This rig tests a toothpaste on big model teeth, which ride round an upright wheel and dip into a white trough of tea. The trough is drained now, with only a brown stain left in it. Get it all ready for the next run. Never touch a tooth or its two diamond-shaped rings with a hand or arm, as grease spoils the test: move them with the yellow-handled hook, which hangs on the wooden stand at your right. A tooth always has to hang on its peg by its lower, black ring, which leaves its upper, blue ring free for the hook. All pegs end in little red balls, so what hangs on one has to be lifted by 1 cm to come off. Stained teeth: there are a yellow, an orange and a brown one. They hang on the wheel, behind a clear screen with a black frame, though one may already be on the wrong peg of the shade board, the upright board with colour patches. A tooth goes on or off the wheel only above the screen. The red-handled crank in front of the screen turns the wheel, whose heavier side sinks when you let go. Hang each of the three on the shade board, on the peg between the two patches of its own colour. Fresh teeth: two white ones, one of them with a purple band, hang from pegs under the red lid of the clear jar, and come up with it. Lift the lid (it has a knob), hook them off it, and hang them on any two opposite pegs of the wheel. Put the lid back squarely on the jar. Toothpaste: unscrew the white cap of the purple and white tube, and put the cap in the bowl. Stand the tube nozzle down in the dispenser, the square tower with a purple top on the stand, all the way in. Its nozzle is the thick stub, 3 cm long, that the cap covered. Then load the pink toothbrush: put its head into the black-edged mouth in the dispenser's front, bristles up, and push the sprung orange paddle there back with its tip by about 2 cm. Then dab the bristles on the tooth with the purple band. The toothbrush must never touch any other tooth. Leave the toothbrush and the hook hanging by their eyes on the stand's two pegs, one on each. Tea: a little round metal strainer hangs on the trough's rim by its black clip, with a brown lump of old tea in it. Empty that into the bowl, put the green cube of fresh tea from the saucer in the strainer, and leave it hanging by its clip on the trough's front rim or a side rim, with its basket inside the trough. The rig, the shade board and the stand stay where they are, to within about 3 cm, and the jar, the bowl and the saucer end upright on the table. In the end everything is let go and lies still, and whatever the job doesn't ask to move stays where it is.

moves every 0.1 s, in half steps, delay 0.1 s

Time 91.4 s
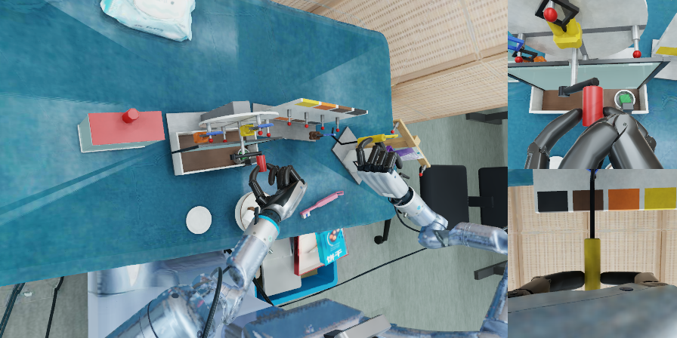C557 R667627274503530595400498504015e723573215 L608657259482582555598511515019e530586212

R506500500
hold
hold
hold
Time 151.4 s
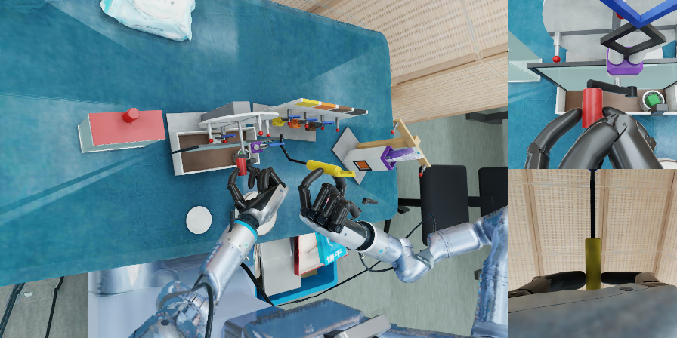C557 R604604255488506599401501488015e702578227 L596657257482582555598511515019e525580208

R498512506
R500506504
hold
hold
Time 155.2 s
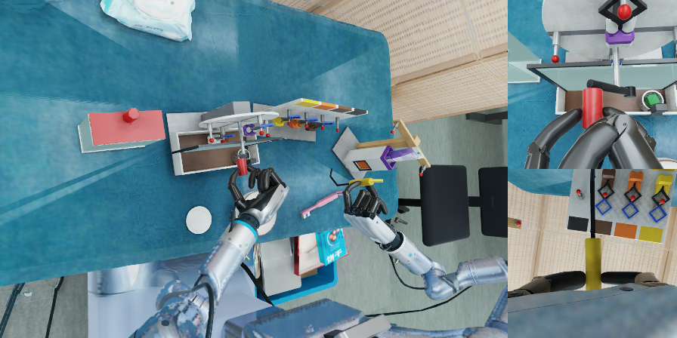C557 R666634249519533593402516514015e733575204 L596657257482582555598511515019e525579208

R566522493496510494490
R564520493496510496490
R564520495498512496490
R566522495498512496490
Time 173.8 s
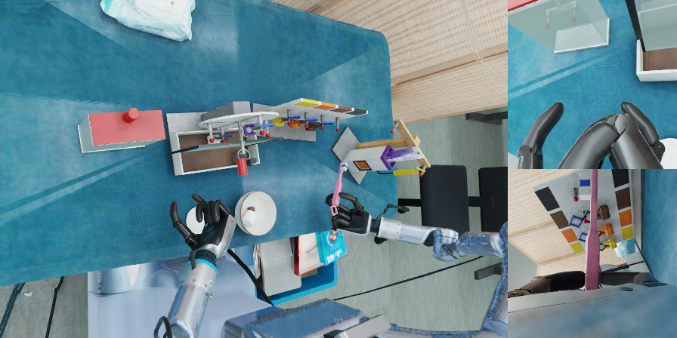C557 R682671242451496587469594487013e723574215 L570670240454575547589542520056e518578200

R420438506487492527492
R420438506487494527492
R420438506489496528492
R418438506489496528492
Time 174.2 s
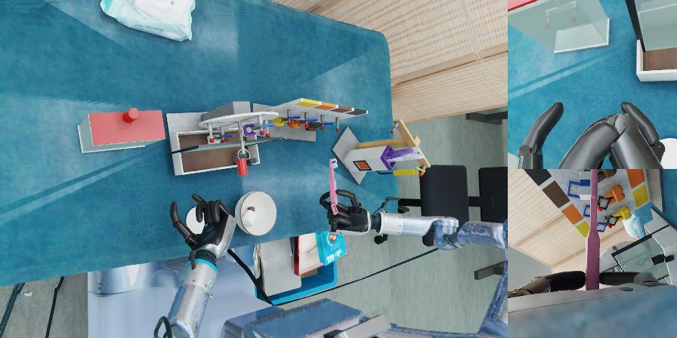C557 R666659244449495586452584476013e716570219 L570670240454575547589542520056e518578200

R420440508489496528492
R420442508491496528492
R424448507491498526492
R428450507489498526492
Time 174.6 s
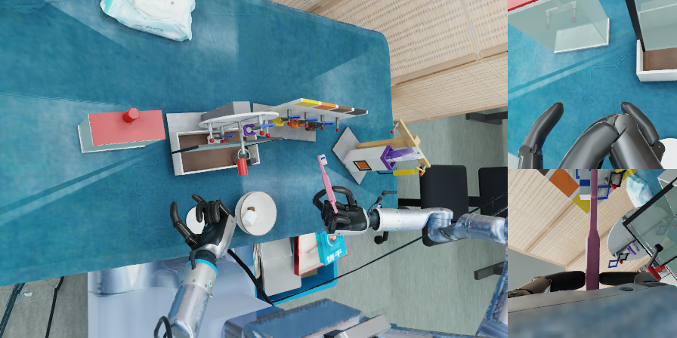C557 R650647246449493586437571469013e711568222 L570670240454575547589542520056e518578200

R434456507489498526492
R438462507493500524492
R440466507493500522492
R440466507491500524492
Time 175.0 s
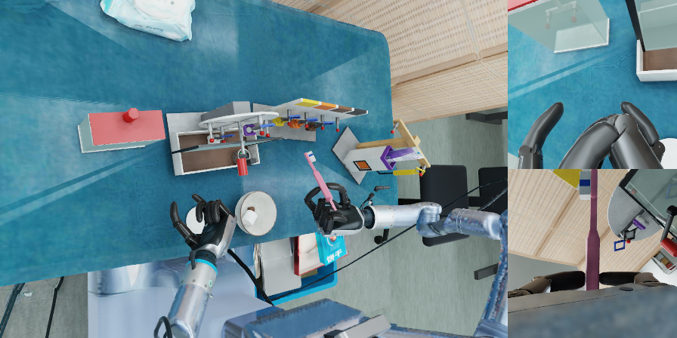C557 R636639248450490586426557464013e707570224 L570670240454575547589542520056e518578200

R440468509491500524492
R440470509491500524492
R438472509491502526492
R436476509491502528492
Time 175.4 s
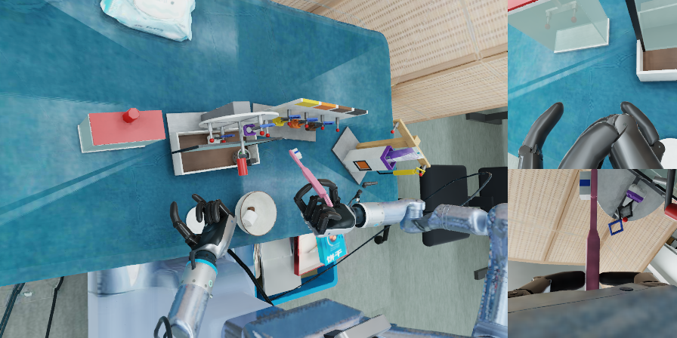C557 R624633250452488587418541461013e702575226 L570670240454575547589542520056e518578200

R436482509491502528492
R435484511491502528492
R433486511491502530492
R433486511491502530492
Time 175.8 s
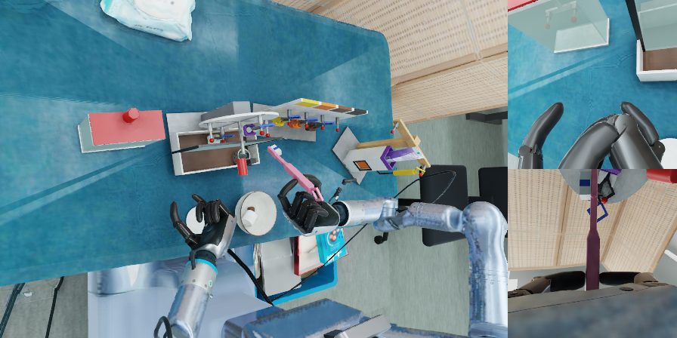C557 R610629252457485589411522460013e696586228 L570670240454575547589542520056e518578200

R439494511493502526492
R447500516493502522492
R465518520495500514492
R481526523500500506492
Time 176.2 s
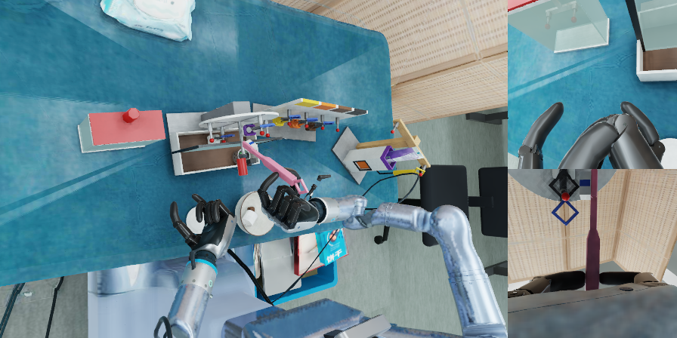C557 R599629255460483590408504460013e688599226 L570670240454575547589542520056e518578200

R489524518
R499518514
R505516514
R507516514
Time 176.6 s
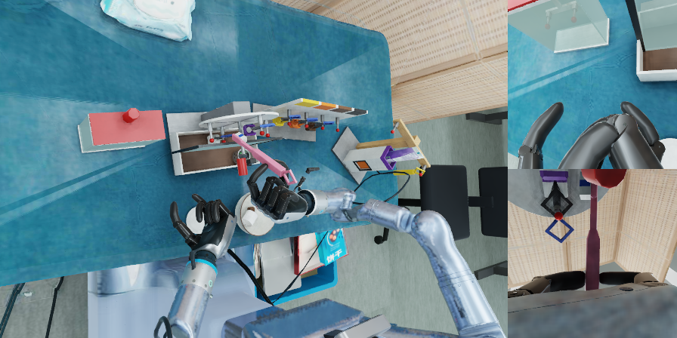C557 R597634260460483590408503460013e683605224 L570670240454575547589542520056e518578200

R506510506
R508504504
R512502505
R516502505
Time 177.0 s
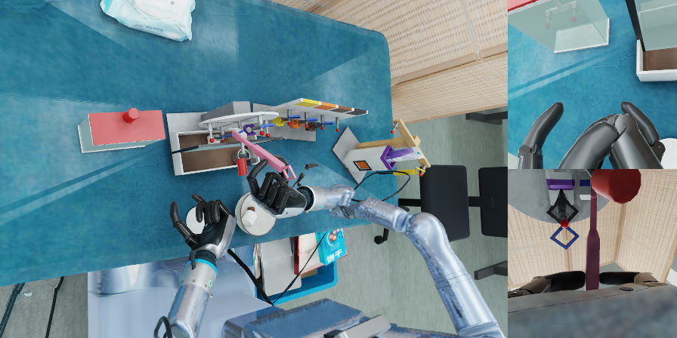C557 R598635261460483590408503460013e683608222 L570670240454575547589542520056e518578200

R516502505
R514502507
R508502504
R504502500
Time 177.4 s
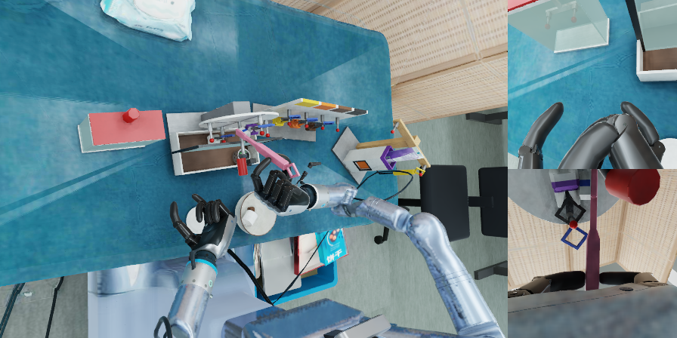C557 R600635262460483590408503460013e684608222 L570670240454575547589542520056e518578200

R504502500
R504502500
hold
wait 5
R483496487502502502492
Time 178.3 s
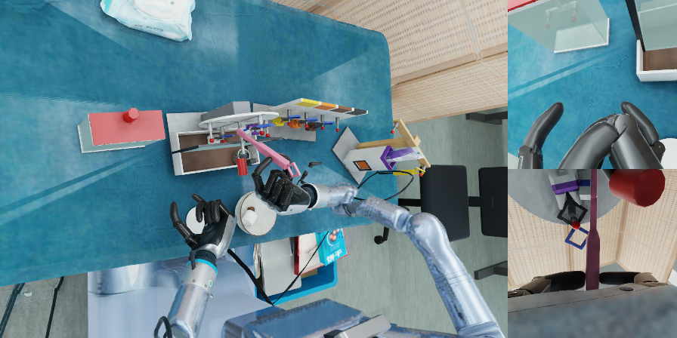C557 R601635262460483590408503460013e684608222 L570670240454575547589542520056e518578200

R467494476506502504492
R482472465500500504492
R506450460
R533462479488508507492
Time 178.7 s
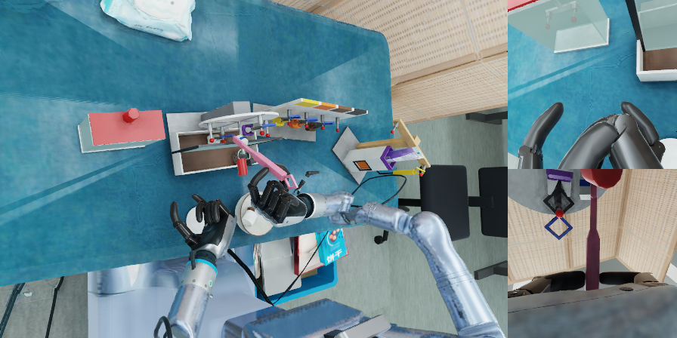C557 R598632256461480590408502461013e685606223 L570670240454575547589542520056e518578200

R546488494479512513492
R560508505475516517492
R566512511473520519492
R564518511473522515492
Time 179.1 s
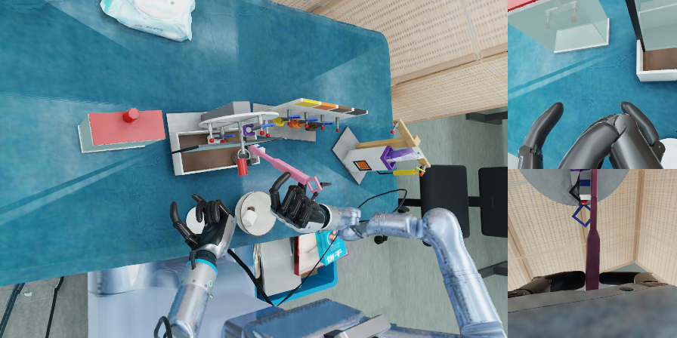C557 R608630255471490595405488470013e693605223 L570670240454575547589542520056e518578200

R564516511473522513492
R563518513476524509492
R565518515478524507492
R565518515478524505492
